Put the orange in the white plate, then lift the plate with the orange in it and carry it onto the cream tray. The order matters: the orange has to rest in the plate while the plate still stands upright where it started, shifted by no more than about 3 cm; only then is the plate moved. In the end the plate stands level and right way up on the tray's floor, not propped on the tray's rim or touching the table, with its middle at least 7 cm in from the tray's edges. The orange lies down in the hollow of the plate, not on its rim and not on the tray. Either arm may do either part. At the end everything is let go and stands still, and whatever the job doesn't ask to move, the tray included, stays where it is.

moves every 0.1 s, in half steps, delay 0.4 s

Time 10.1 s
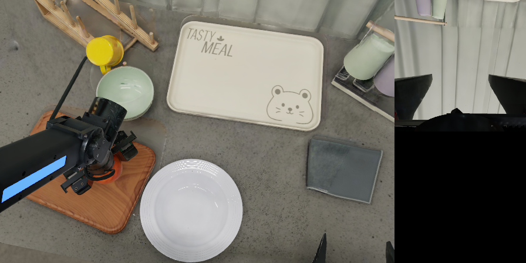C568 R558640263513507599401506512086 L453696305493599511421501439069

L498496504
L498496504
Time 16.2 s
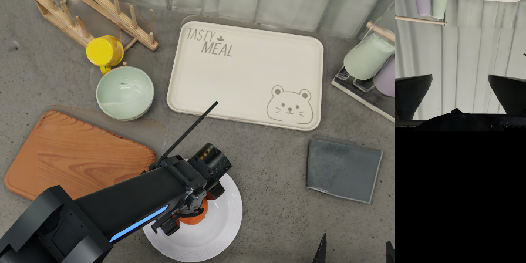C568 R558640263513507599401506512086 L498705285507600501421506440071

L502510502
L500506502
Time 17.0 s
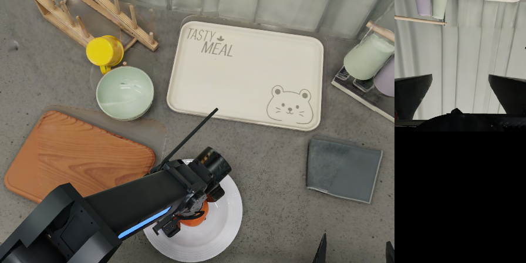C568 R558640263513507599401506512086 L498709285507600501421507440071

R448520545480478548491 L500480500
R442530547477478554500 L496452498
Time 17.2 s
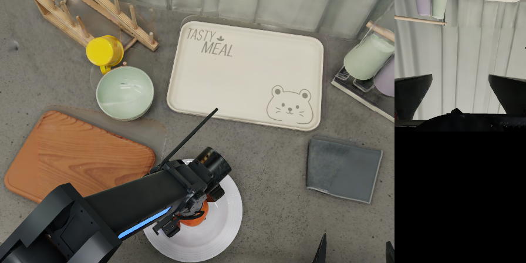C568 R558640263512508599401505512079 L498709285507600502421507439072

R440538545475482554500 L494428499
R439550539473484555500 L482406500506514501500
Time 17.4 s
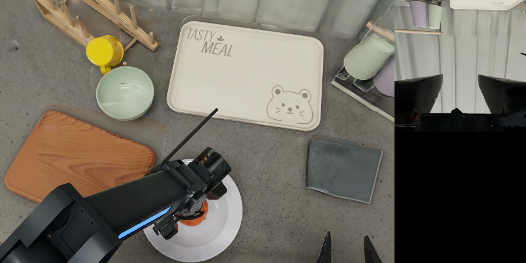C568 R555646266506519598400494507045 L498709285507600502421507439086

R439556537471488555500 L468396501510526505500
R440566529466490553500 L456412502517542509500
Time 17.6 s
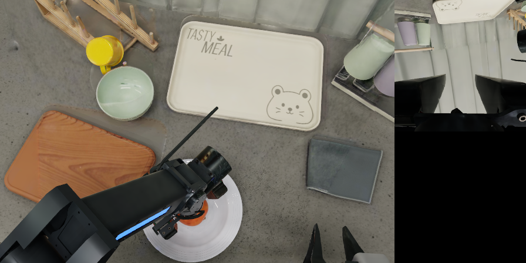C568 R549651270495529595402479502044 L498706285507600502421507439086

R440570523466492551500 L452434502521552510500
R441582509462496547500 L448452503523558512500
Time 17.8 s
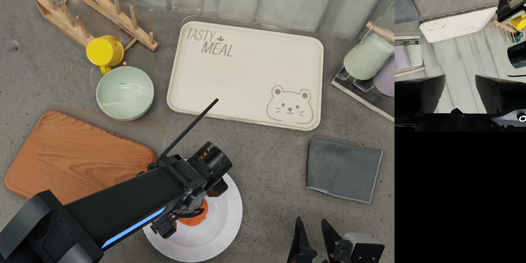C568 R544658273485539591407463501044 L498697285508600503420508440086

R442586501460498548500 L450452506525560510500
R445590487458502546500 L445452513527560508500
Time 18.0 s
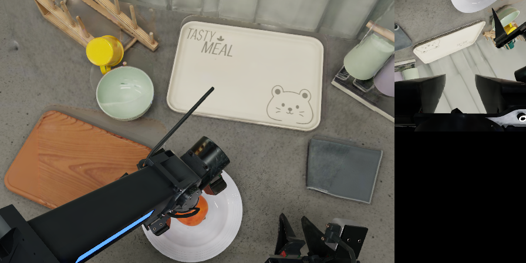C568 R538666275475548584414449504044 L494687285507599508414510450086

R446592477458502544500 L439454513527560508500
R455580470461502536500 L421452515529560508500
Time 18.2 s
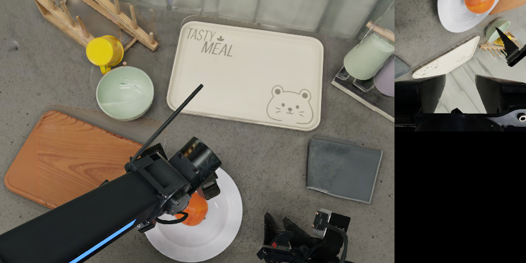C568 R533675275466555576423438511044 L489683284505599513406509466086

R463566471468504529500 L409450514529560508500
R474546476476504520500 L395450517525552506500
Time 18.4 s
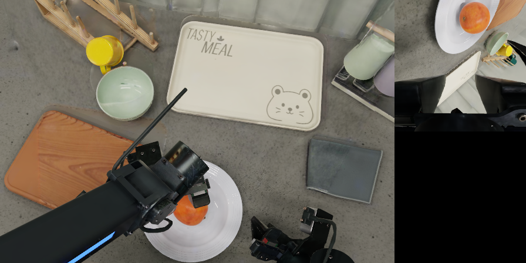C568 R529682273460560569429432519044 L485680284505598518402508480086

R480532482483504516500 L389452516519544506500
R490514495493502509500 L405462512510530503500
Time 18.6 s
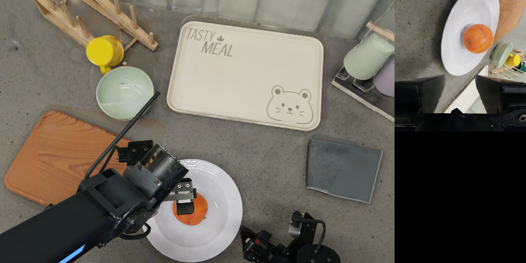C568 R524694269451566557441427534044 L476675285507596526400506503086

R494504501 L424472507506520499500
R498500504 L462486501502512498500
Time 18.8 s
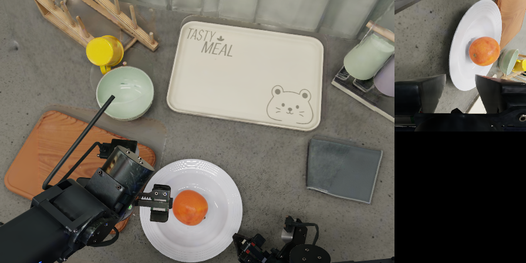C568 R521699265448568552446427542044 L465671286509594532402503519086

L492492499502508496500
L508494499502506496500
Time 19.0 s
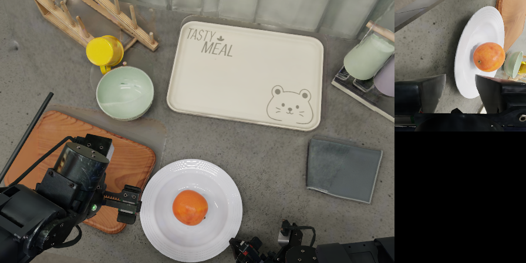C568 R520701264446568550449427545044 L454667288509593535404499527086

L508494501502504496500
L508494503
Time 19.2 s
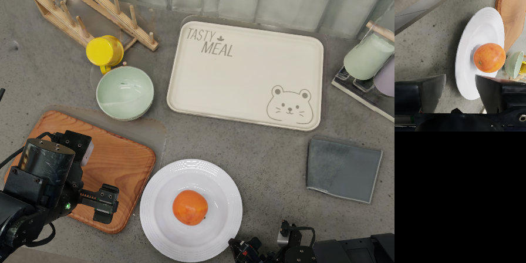C568 R520701264446568550449426544044 L449666288509593535404498529086

L508494503
L506494503
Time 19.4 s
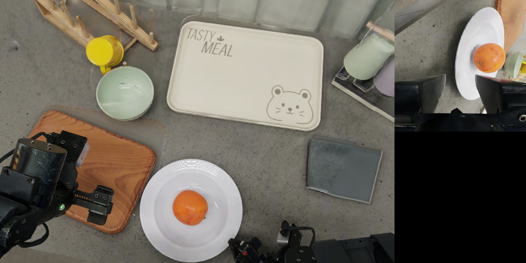C568 R520701264446567550449426544044 L449666287510593535405498531086

L504494504
L502496504
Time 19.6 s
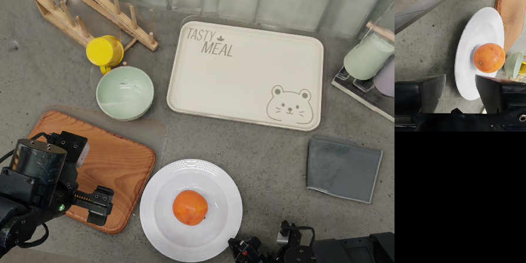C568 R520701265446567550449426544044 L449666287510593535405499531086

hold
hold
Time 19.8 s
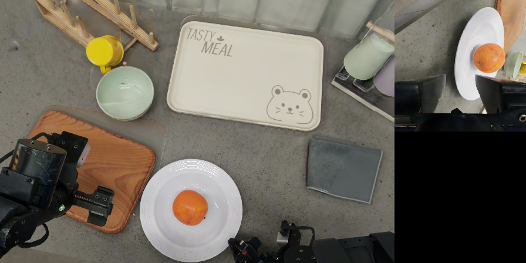C568 R520701265446567550449426544044 L449666287511593535405499532086

hold
hold
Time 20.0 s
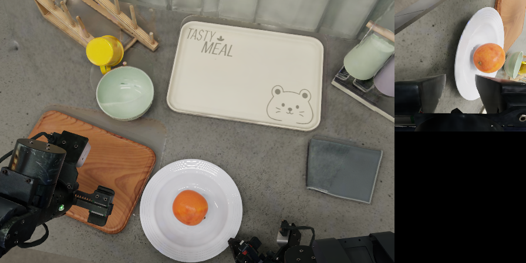C568 R520701265446567550449426544044 L450665287512593535405500532086

hold
R491514509500500500492
R482528520500500500492
R472536529500500500487
R471540533502502500491
R472536529502502500495
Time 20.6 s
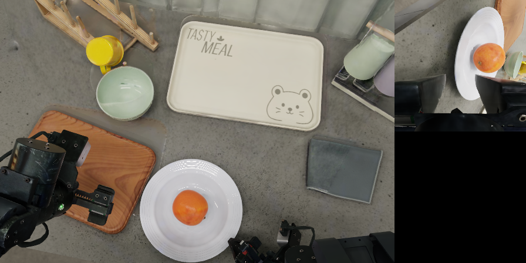C568 R519702265445567550449426544041 L450665288512593536405500532086

R476532524
R485520517
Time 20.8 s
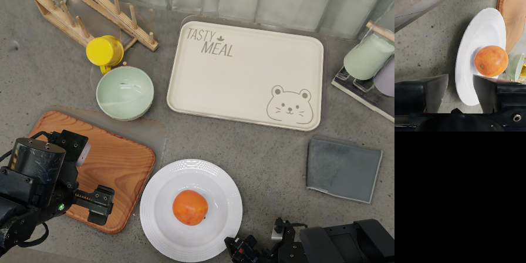C568 R517705267444567549449426544035 L450665288512593536405500532086

R493512509
R498504504500502498471
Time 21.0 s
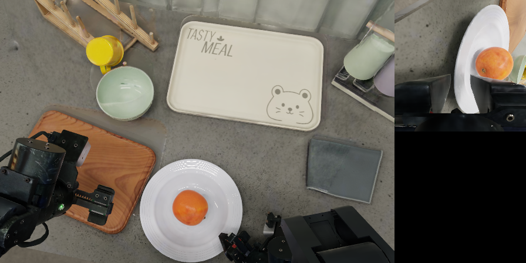C568 R513709270444567549449425543028 L450665288512593536405500532086

R500502500500502498471
R502494500502502502485
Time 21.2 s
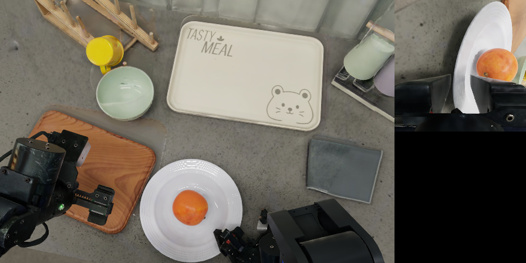C568 R511712272444566549450425543028 L450665288512593536405500532086

R509498491500502502490
R509488493505502506490
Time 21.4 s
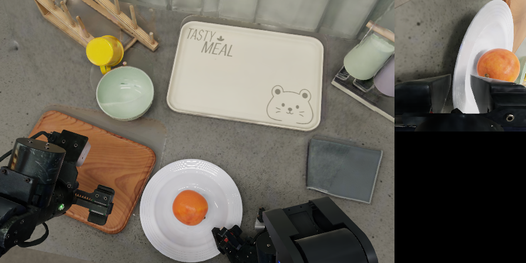C568 R511712272444566550450425543015 L450665288512593536405500532086

R510482495507502507492
R508468503509502509493
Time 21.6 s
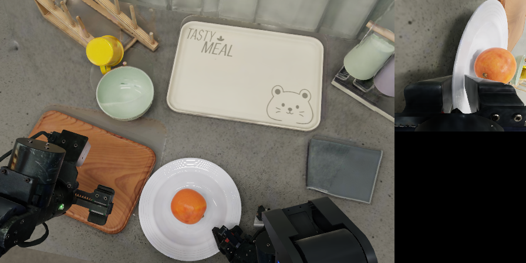C568 R510710273442563551452423541010 L450665288512593536405500532086

R505452516513500513493
R500438526515498515493
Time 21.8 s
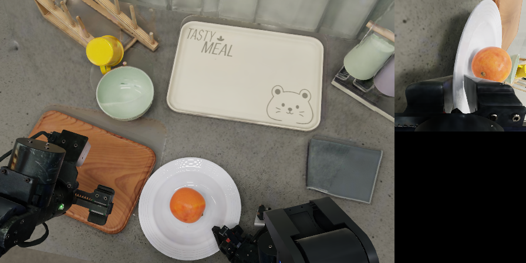C568 R510709274440561553454421539008 L450665288512593536405500532086

R496434528515496513493
R498446526511496509493
